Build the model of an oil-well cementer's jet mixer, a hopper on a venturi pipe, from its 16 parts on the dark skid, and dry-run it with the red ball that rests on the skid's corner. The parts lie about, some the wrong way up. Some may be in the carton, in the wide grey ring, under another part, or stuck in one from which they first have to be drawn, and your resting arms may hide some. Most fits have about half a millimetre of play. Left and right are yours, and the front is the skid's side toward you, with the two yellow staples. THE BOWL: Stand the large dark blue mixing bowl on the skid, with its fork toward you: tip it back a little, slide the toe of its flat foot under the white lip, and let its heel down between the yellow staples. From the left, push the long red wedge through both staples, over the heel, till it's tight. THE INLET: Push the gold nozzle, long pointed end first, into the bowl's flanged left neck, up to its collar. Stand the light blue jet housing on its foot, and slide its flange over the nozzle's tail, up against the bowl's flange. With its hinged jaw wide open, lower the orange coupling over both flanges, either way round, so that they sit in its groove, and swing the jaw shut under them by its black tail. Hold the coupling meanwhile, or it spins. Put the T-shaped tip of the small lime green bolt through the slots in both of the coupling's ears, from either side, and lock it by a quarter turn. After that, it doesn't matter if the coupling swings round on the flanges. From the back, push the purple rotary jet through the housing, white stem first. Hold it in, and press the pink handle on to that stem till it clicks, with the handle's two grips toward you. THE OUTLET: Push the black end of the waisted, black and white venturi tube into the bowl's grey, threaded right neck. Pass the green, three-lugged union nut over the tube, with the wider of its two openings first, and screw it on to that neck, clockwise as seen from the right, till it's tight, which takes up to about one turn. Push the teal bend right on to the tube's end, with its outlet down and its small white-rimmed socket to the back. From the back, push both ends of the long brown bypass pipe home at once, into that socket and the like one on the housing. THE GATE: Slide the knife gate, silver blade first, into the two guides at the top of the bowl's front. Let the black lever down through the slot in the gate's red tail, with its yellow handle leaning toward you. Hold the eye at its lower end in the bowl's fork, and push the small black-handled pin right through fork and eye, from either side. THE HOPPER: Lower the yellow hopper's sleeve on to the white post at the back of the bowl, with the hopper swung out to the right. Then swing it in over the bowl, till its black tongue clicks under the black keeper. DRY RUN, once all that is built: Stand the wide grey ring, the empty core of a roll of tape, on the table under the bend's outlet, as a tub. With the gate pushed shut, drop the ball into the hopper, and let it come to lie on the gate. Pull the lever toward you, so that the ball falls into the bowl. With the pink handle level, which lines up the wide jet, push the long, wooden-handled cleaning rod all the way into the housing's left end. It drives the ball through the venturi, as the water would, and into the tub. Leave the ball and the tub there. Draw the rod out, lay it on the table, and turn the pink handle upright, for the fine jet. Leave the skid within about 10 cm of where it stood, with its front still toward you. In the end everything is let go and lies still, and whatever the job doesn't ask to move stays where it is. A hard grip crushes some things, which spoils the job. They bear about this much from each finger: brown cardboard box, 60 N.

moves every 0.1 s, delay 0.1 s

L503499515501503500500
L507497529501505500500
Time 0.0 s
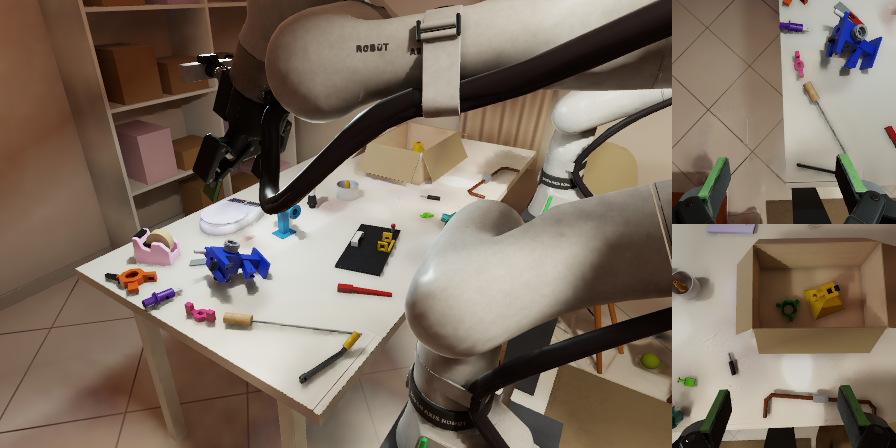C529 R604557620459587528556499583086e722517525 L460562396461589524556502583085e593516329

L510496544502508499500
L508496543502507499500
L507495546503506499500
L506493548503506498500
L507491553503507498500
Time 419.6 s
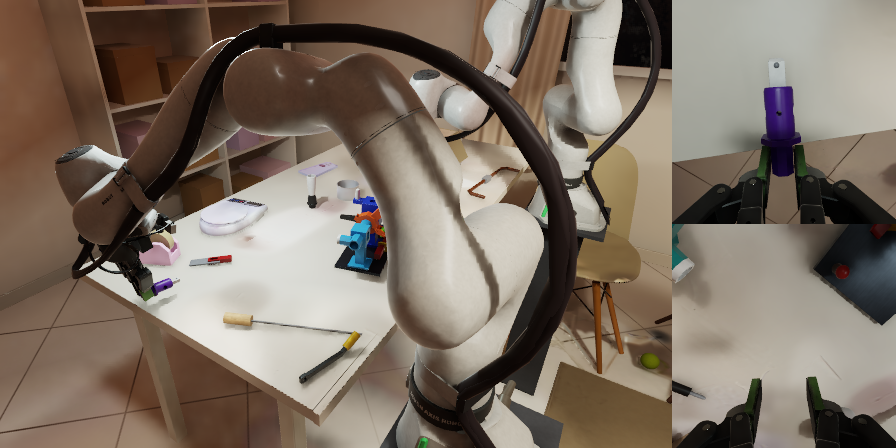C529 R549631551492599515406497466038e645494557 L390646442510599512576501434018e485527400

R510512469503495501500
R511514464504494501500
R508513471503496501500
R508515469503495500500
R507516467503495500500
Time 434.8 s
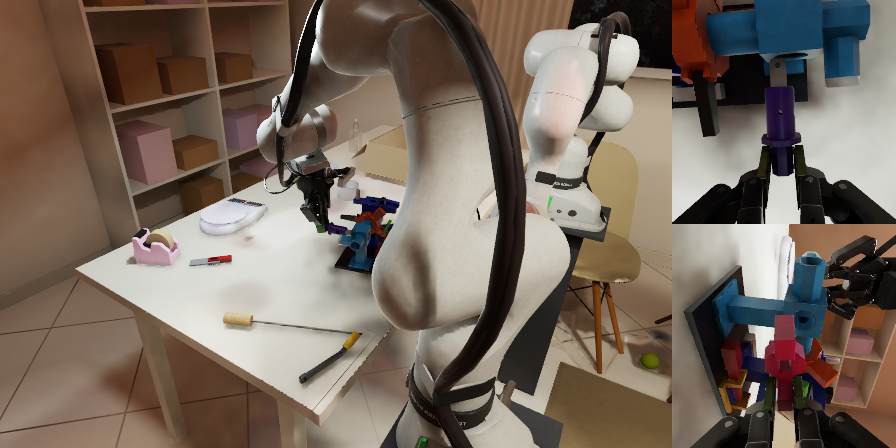C529 R534633484420514559482402499013e631529502 L490633495523597494465503406018e519507406

R490489501501499512490 L509500489
R490490501501499512490 L508501491
R490489501501499512490 L504500495
R492489499502499510490 L498498498
R494488497502499509490 L495498501
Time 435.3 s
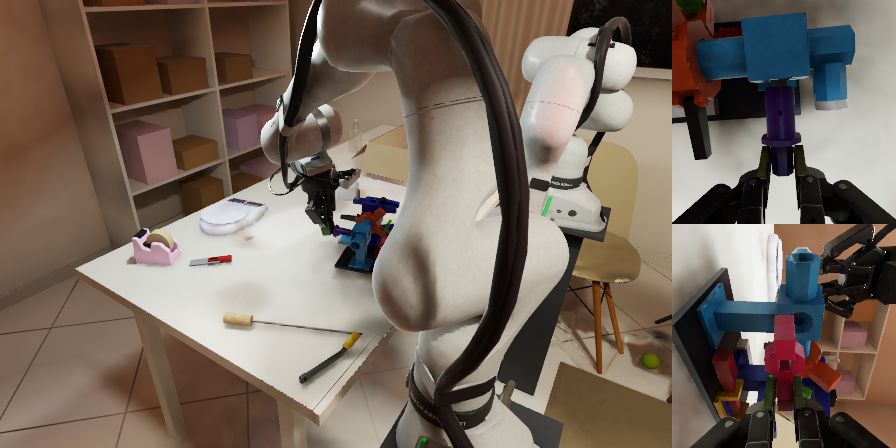C529 R531634487420508560491400500013e630532501 L493633491524597492464501407018e520506404

R496487495502498507490 L495498501
R498487494502498506490 L497499502
R498486494502498506490 L499500502
R498486495502498506490 L501500503
R499489495502499504490 L501500503
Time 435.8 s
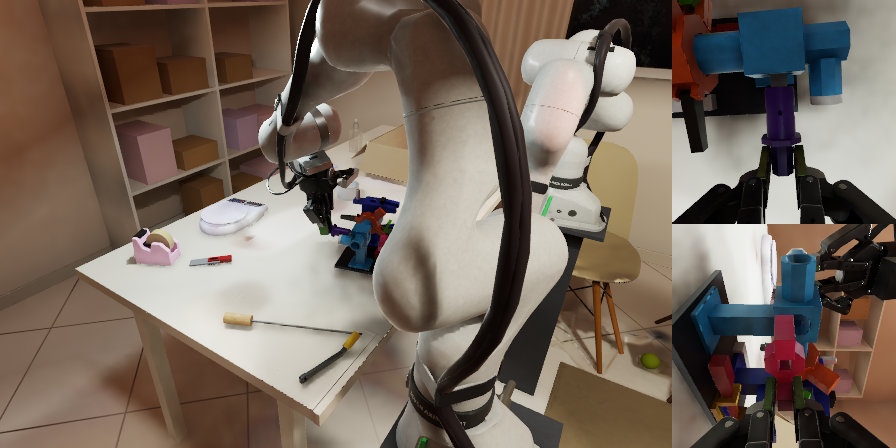C529 R531633487420504559494400499013e630534500 L492633491523597493465501406018e520506403

R499494497 L500500502
R499497499 L499500502
L499500502
L499501502
L499501501
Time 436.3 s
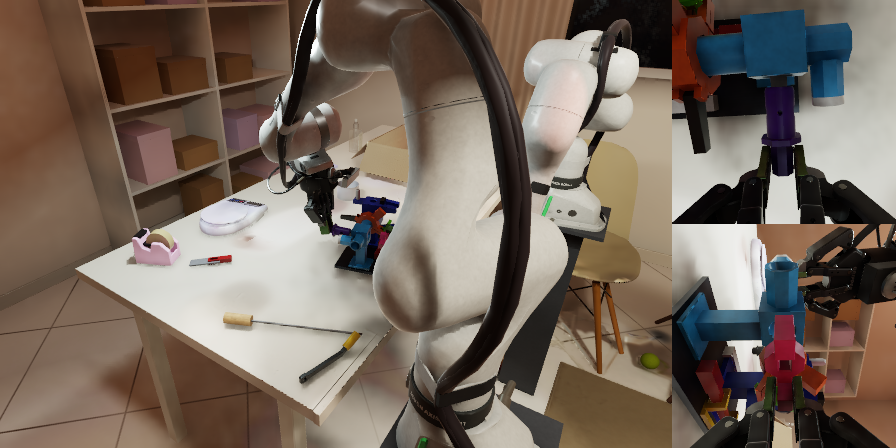C529 R530631485419501559498400498013e631534499 L492632491523597493465501406018e520506404

L499502501
L499502501
L499502501
L499502501
L499502501
L499502500
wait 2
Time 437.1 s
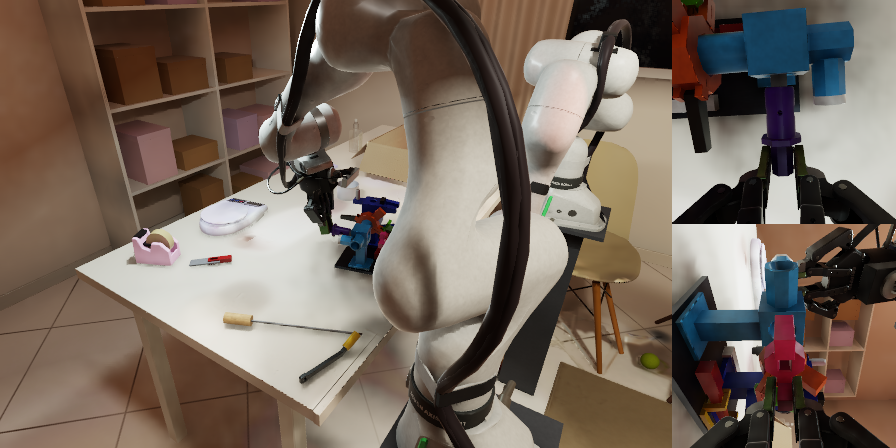C529 R530631486419501559498400498013e631534499 L492633492524597492465501406018e519506404

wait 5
L502500499499500500490
L503500499499499499490
L505500498
L506500498499498499490
L507500498
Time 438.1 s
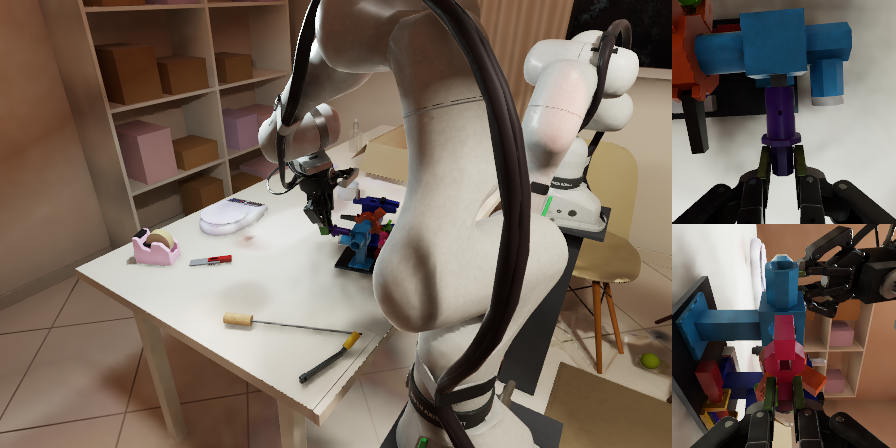C529 R530631486419501559497400498013e631534499 L492633491524597492465501406018e519506404

L508500498
L509500498499499499490
L510500498
L508500498
L507500498
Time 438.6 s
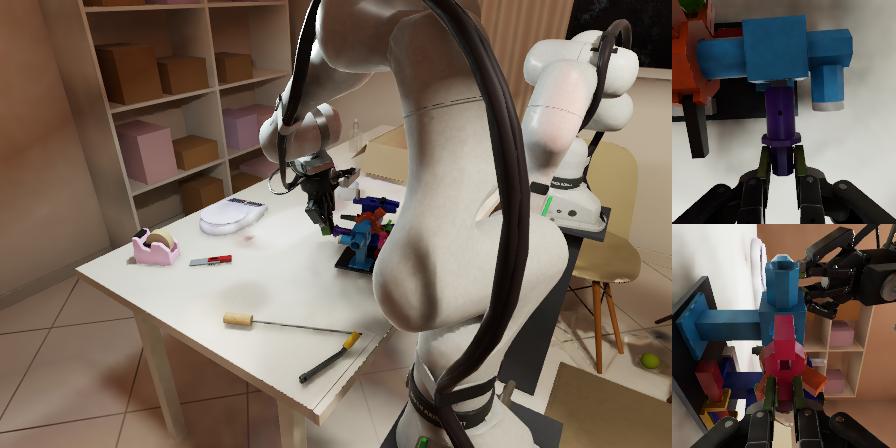C529 R530631486419501559497400498013e631534499 L493633491524597491466500406018e520506404

L506500498
L505500498
L505500498
L505500498
L505500498
L504500499
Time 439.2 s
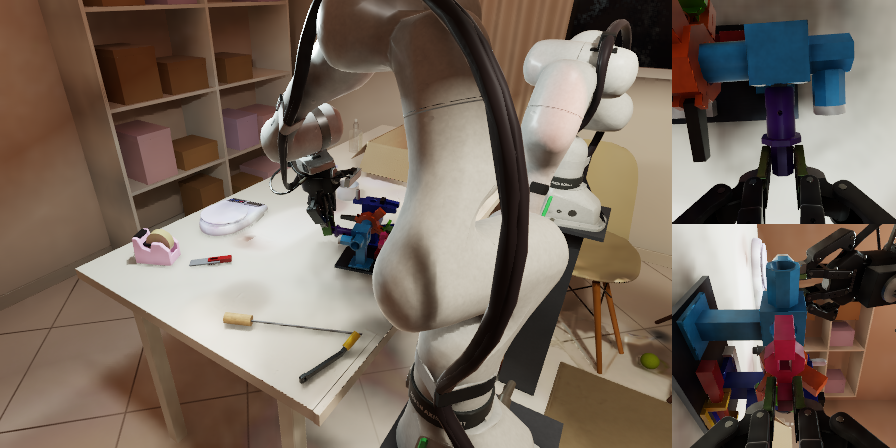C529 R530631486419501559497400498013e631534499 L494633491524597490466499406018e520506404

L503499499
L502498500
L502498499
L502498499
L502499500
L502499500
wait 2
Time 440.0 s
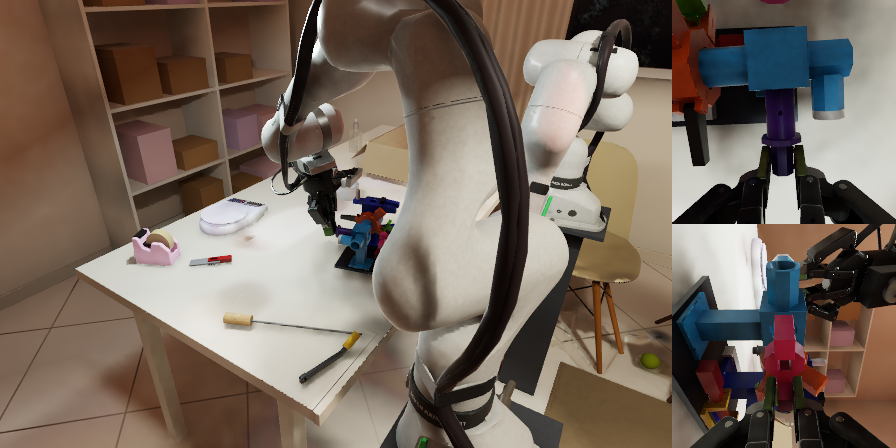C529 R530631486419501559497400498013e631534499 L495633490525596490466499406018e520506404

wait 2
L499500502
L499500502
L499500502
L499500502
L499500502
L499500502
hold
L502500500
L505500499
L506500498
L509500498
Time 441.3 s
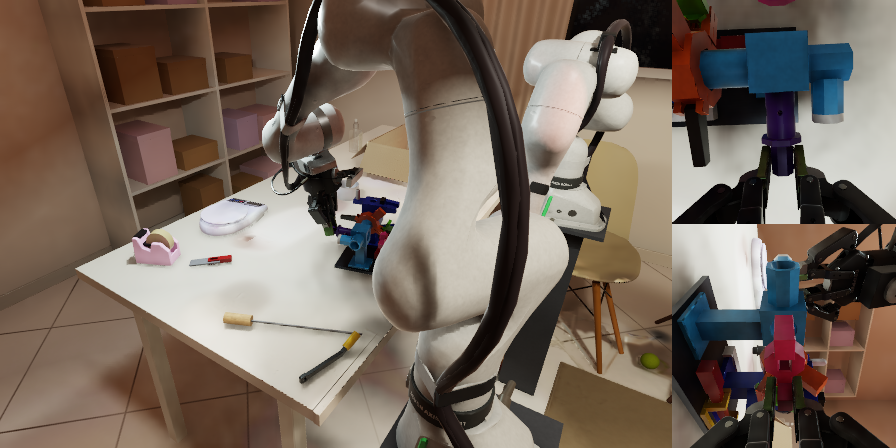C529 R530631486419501559497400498013e631534499 L495633490525596491467500406018e520505403

L512500497
L512500497
L512500496
L512500496
L510500496
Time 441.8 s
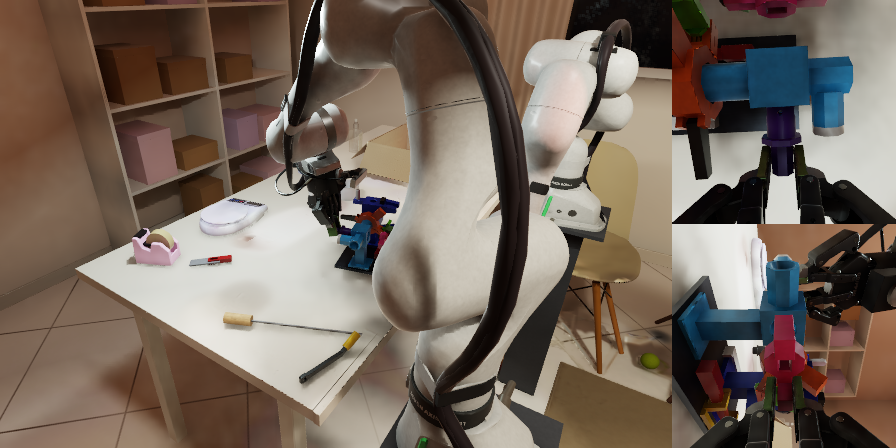C529 R530631486419501559497400498013e631534499 L498633489525596491465500406018e521505403

L511500496
L511500496
L511500496
L512500496
L515500495
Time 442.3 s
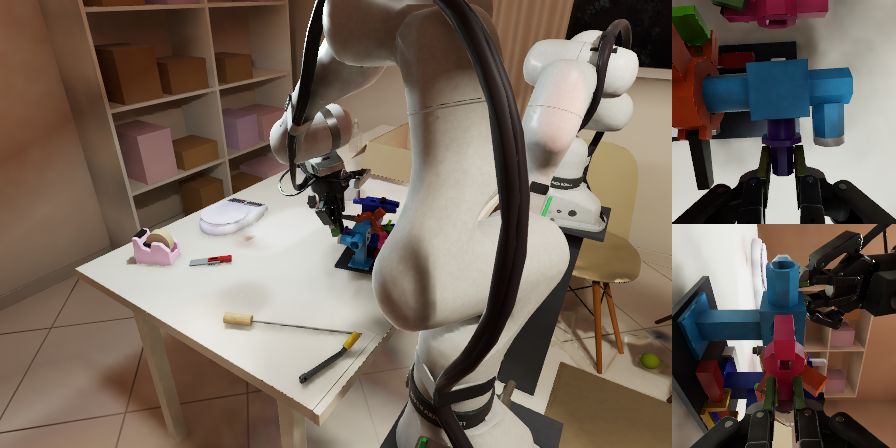C529 R530631486419501559497400498013e631534499 L499633489524597492465500406018e522504402

L516500495
L518501494
L521501493498500498490
L522501493498500497490
L522501493497500497490
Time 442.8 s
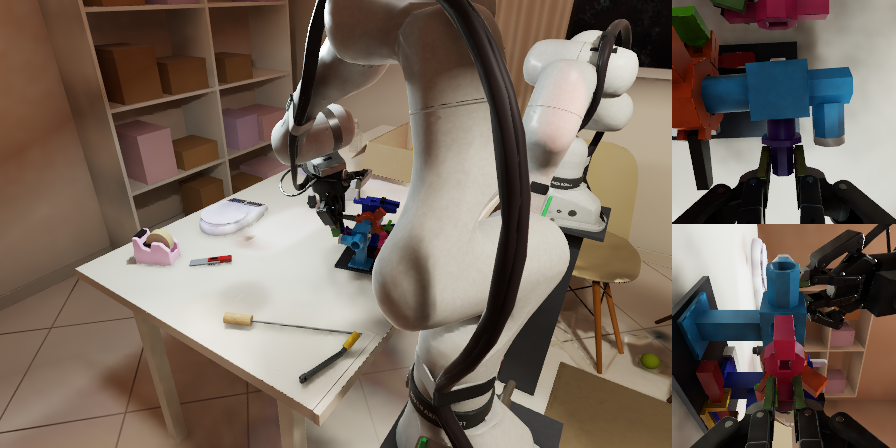C529 R530631486419501559497400498013e631534499 L500633489523597493466501406018e523503401

L522501493497500497490
L521501493497500497490
L521501493497500497490
L521501493497500497490
L521501494497500497490
L521501494497500497490
L521501494497500497490
L520501494498500498490
L519501494498500499490
L518501494499500500490
L517501495499500501490
L517501494498499499490
L518502494497498498490
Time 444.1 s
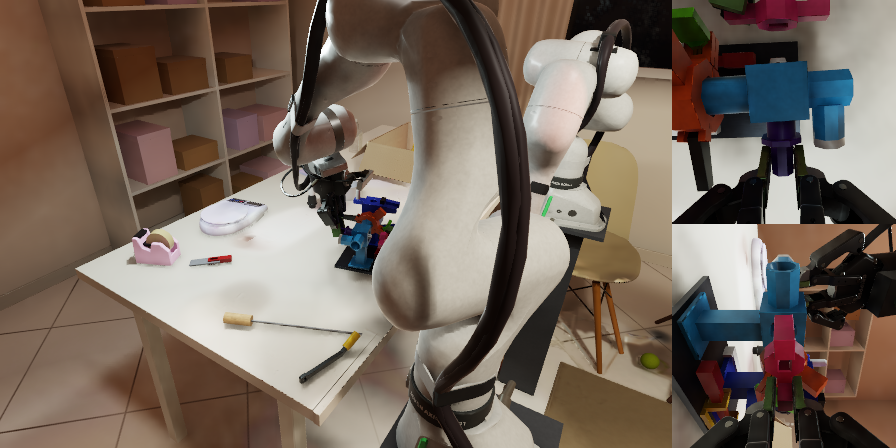C529 R530631486419501559497400498013e631534499 L500633488522597494466502406018e523502400

L518502493496497496490
L517502493496496495490
L514502495496498494490
L511501497496500494490
L511501497496502494490
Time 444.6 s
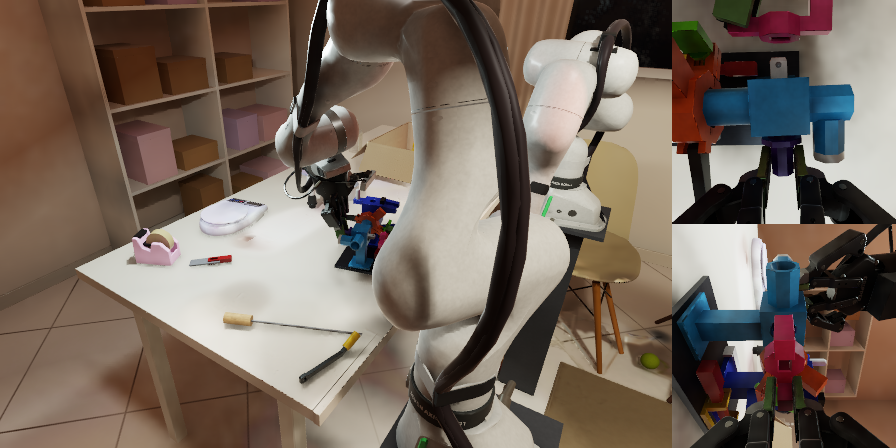C529 R530631486419501559497400498013e631534499 L502633487524597493468502405018e523502400

L510502498496503493490
L508501499497505495490
L506501500498506497490
L507501500498506498490
L507501501498507499490
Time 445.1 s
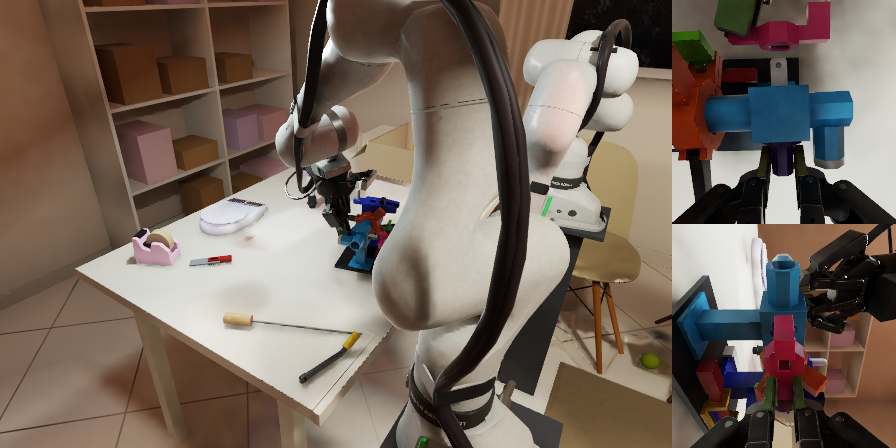C529 R530631486419501559497400498013e631534499 L504633487526596493468501405018e523502400

L507500500499505501490
L507500499499504502490
L507500499499502503490
L507500498499501504490
L508500498499500503490
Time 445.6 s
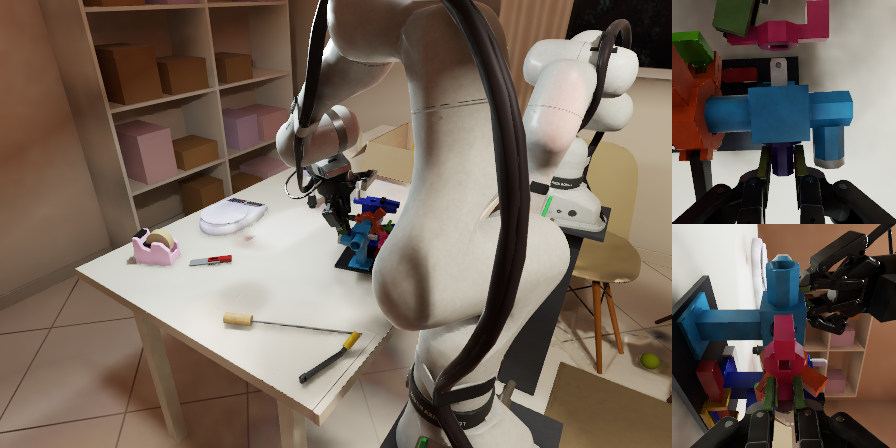C529 R530631486419501559497400498013e631534499 L504633487525596493466502406018e524502400

L508501498498500501490
L508501498498501499490
L509501498497501498490
L509501498497501498490
L509501498497501498490
L509501498497501498490
L509501498497501498490
L509501498497501498490
L509501498497501498490
L509501498497501498490
L509501498497501498490
R498501501500499501490 L509501498497501498490
R496501502 L509501498497501498490
R496501502 L509501498497501498490
R496500501 L509501498497501498490
R496500500 L509501498497501498490
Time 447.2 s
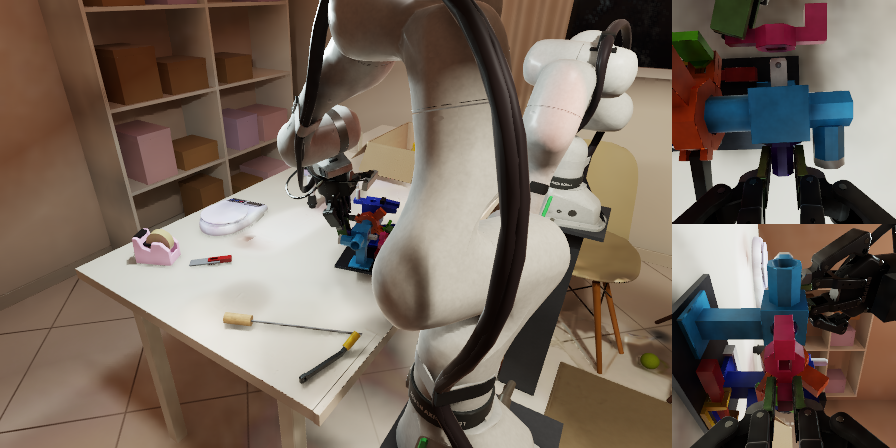C529 R530631486419501559497400498013e631534500 L504633487524597493467502406018e524502400

R497500499 L509501498497501498490
R497500499 L509501498497501498490
R497500498 L509501498497501498490
R498500498 L509501498497501498490
L509501498497501498490
L509501498497501498490
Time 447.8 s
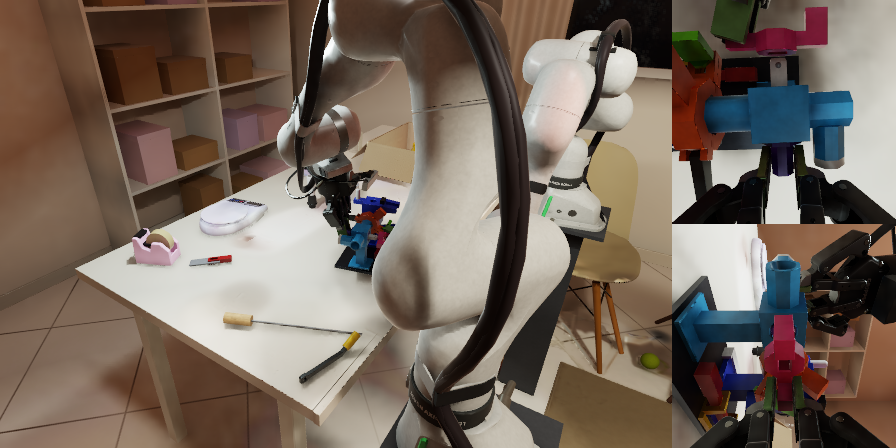C529 R529631486419501559497400498013e631534500 L504633487524597493467502406018e524502400

L509501498497501498490
L509501498497501498490
L509501498497501498490
L509501498497501498490
R498501500 L509501498497501498490
R497501501 L509501498497501498490
R495500501 L509501498497501498490
R495500502 L509501498497501498490
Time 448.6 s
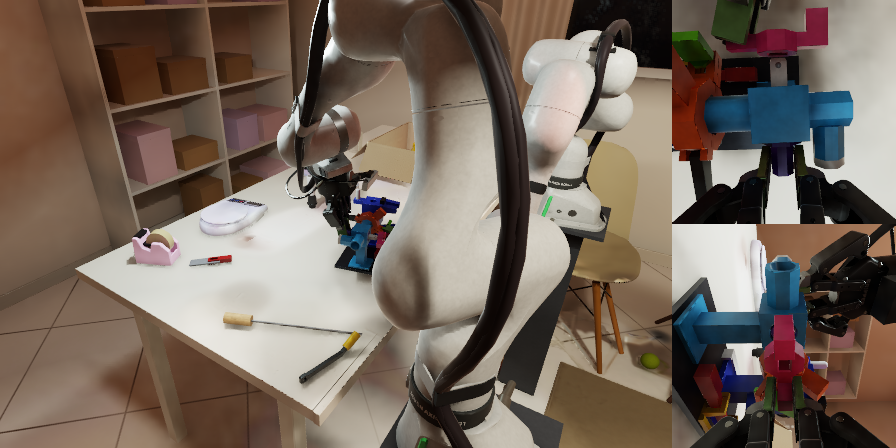C529 R529631486419501558498400498013e631534500 L504633487524597493467502406018e524502400

R495500502 L509501498497501498490
R495500501 L509501498497501498490
R496501501 L509501498497501498490
R497501500 L509501498497501498490
R497501500 L509501498497501498490
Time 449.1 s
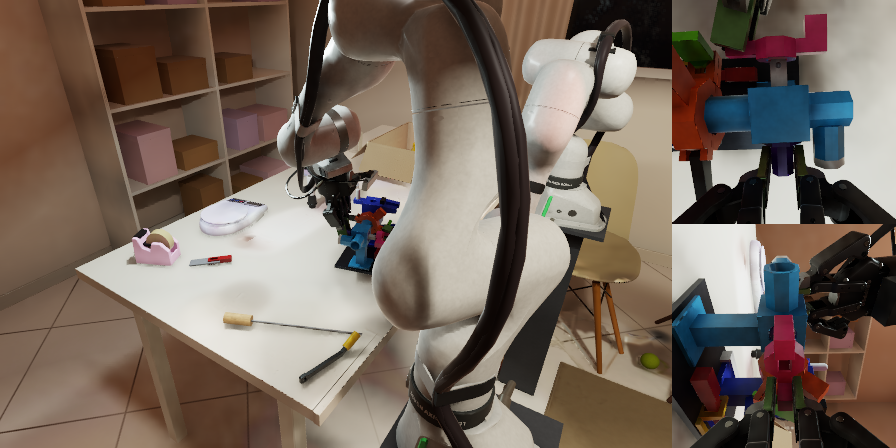C529 R528631487418500558498400498013e630534500 L504633487524597493467502406018e524502400

R497501500 L509501498497501498490
R497501500 L509501498497501498490
R497500500 L509501498497501498490
R497500500 L509501498497501498490
R497500500 L509501498497501498490
R498500500 L509501498497501498490
L509501498497501498490
L509501498497501498490
L509501498497501498490
L509501498497501498490
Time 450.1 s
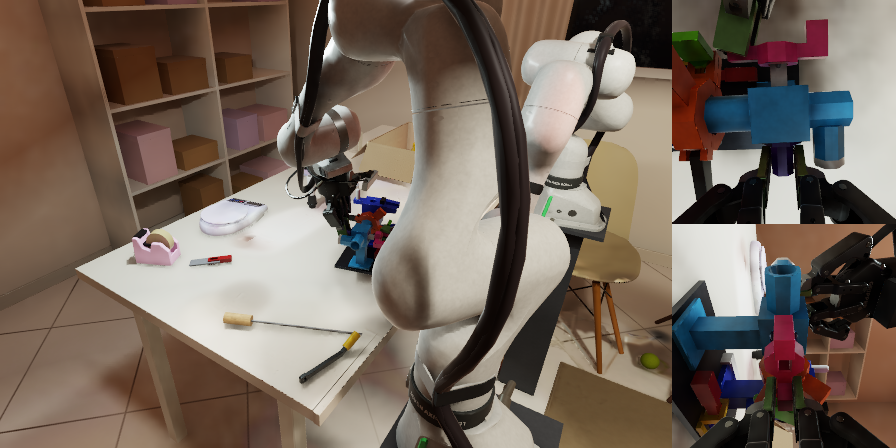C529 R527631487419501558498400498013e630534500 L504633487524597493467502406018e524502400

L509501498497501498490
R498500501 L511501497497501497490
R495500502 L513502496497501497490
R493500502 L516502495497501497490
R490500503 L518502494497501497490
R488500504 L520502493497501496490
R487500504 L523502492496501496490
R488500504 L525502491496501496490
R490499504 L527502490496501496490
R491498504501500500490 L527502490496501496490
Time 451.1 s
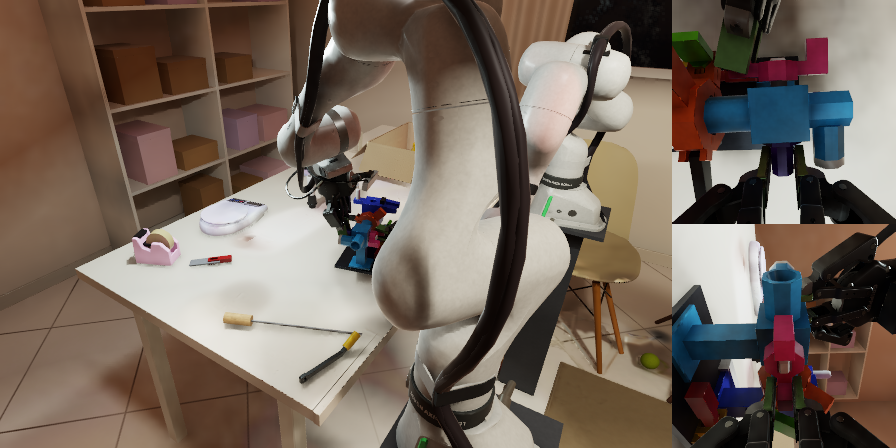C529 R524631488419501558499400499013e628535500 L504633487525597493467502406018e524502400

R491498505 L527502490496501496490
R491497506 L527502490496502496490
R488497507501501501490 L527502490496502496490
R489497507 L527502490496502496490
R489497507 L527502490496502496490
R489497507 L527502490496502496490
R489497507 L527502490496502496490
R489497507 L527502490496502496490
R489497507 L527502490496502496490
R489497507 L527502490496502496490
R489497507 L527502490496502496490
R494498503 L513501495498501498490
R500500500500500500490 L501500500500500500490
L500500500
R501500500500500500515 L500500500500500500515
R501500499500500500515 L500500500500500500515
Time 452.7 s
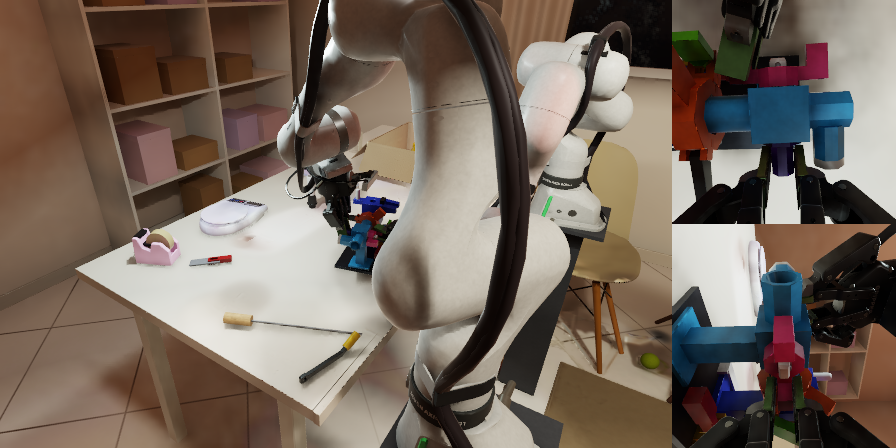C529 R523631489419501559499400499013e628535501 L504633487524597494467502406018e524502400

R501500499500500500515 L500500500500500500515
R501500499500500500508 L501500499499501500508
L500500497
R502501500 L500500496
R502501500 L500500496
R502501500 L500500496
R502501500 L499500497
L499500497
L499500497
R508500495 L497493498
R514500491 L495485499
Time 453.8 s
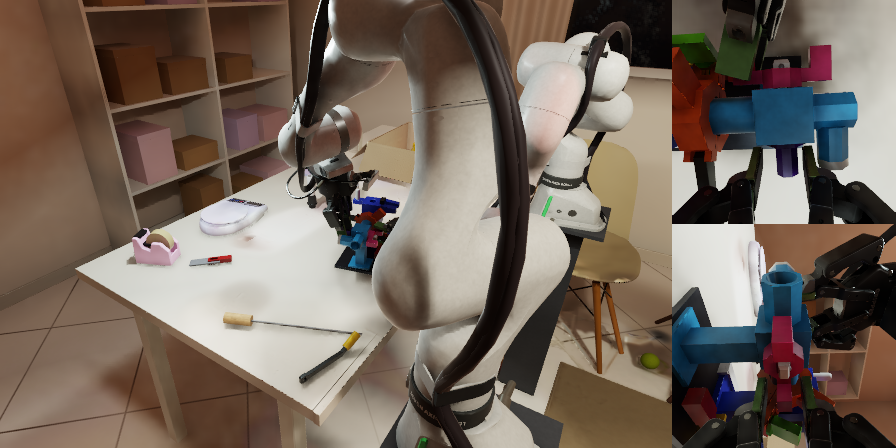C529 R523631488419500558499400499028e628536500 L504633488524597494467502406033e524502399

R519500488 L493479499
R520499488 L490477501
R519498491 L490478503
R517497494 L490481505
R515497497 L491485505
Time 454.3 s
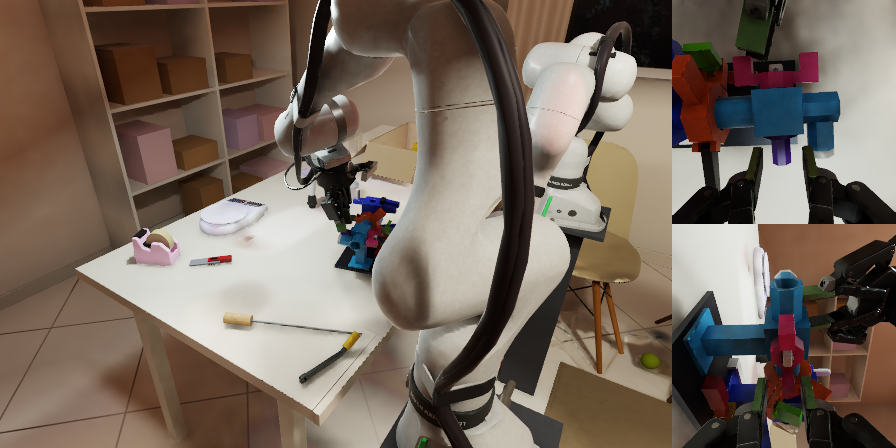C529 R528632483418502557498400500028e631536499 L503627487525596492466501406033e525500397

R514497498 L491488505
R514496499 L491489505
R514496499 L491489505
R514496499 L491489506
R511496500 L492492505
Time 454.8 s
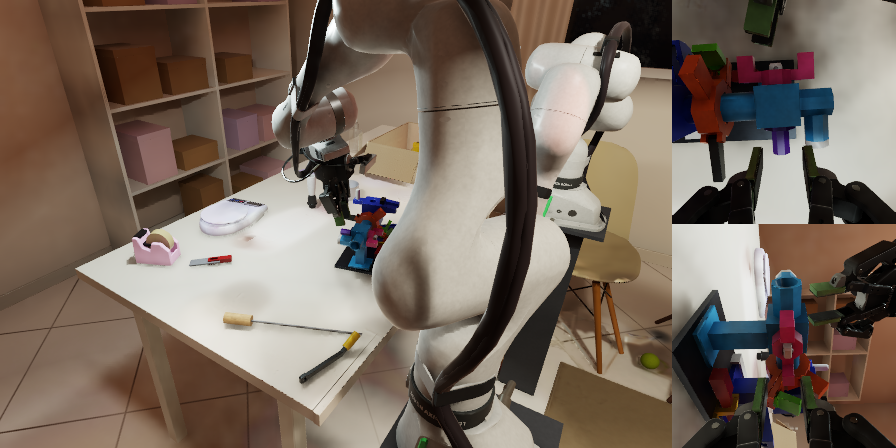C529 R531632481418502557498400500028e632536498 L503623487526596492466501406033e525499396

R509496502 L493494505
R507496503 L493497505
R507496504 L493498505
R506496504 L493498505
R506496504 L493498505
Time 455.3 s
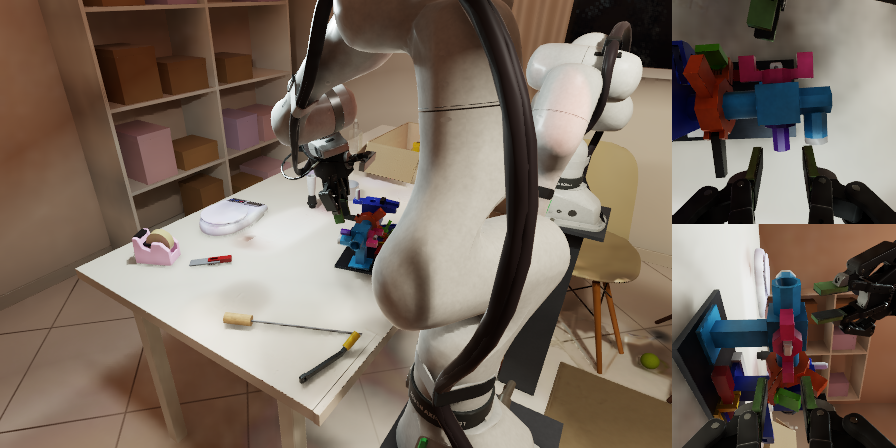C529 R532632480418501557498400500028e633536497 L502621487525596492466501406033e525499395

R505497503 L494498505
R504499503 L497500504
R501499503 L499501503
R500500503 L500502502
R499500502 L501502502
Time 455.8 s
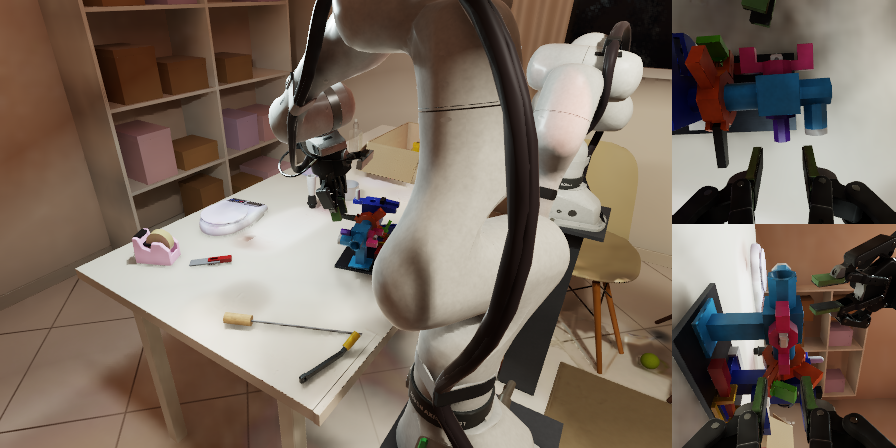C529 R534631481419500558499400499028e633536497 L500620488524597493466502406033e525499395

L501502501
L501502501
R500498499 L501502501
R500498499 L501501501
R500498499 L500501501
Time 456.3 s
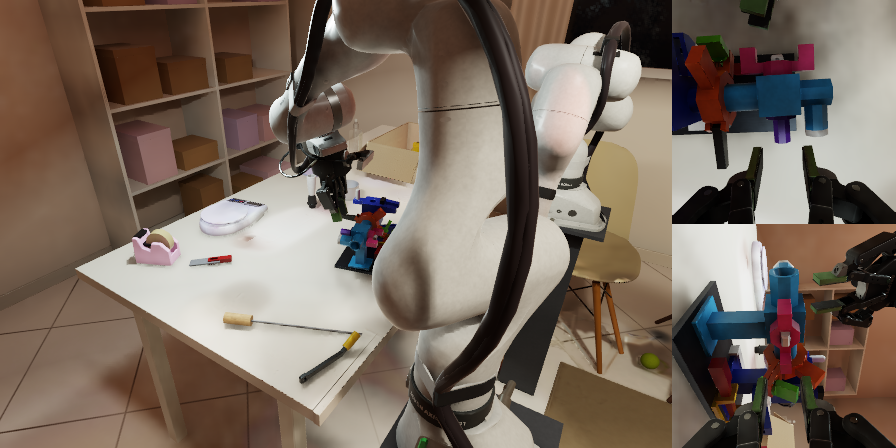C529 R533632481419500559499400499028e632536498 L501621488524597493466501406033e525499395

hold
hold
hold
hold
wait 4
R497486502500500498528 L489497494500495501500
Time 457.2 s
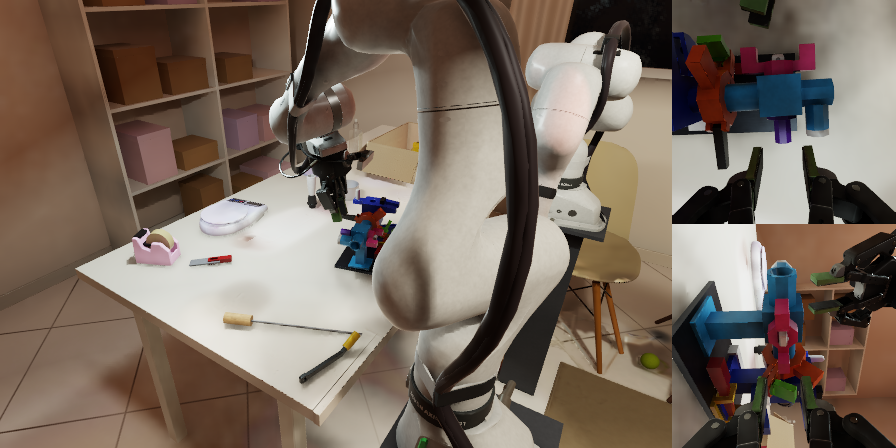C529 R533631481419500559499400499028e632535498 L501621488524597493466501406033e525499395

R496471504501500497528 L479495487499491503500
R494458507501500495526 L470492481499488504500
R494462507500500495518 L474491482499489504500
R494460509500499494510 L474489479500489505500
R495461510500499493500 L475489476499488505500
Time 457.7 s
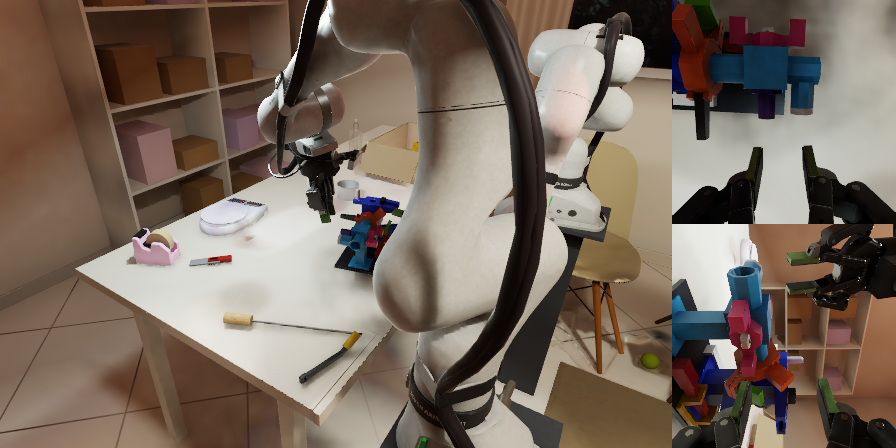C529 R532620483420502560497400498056e634527502 L492620485522597493476499403033e524499394

R495459510500499492500 L473488473499486505500
R495467508500499493500 L478490476500489504500
R493467511500498492500 L477490475500488505500
R491468515500498490500 L476490474500487505500
R489465518501499488500 L473490472500486506500
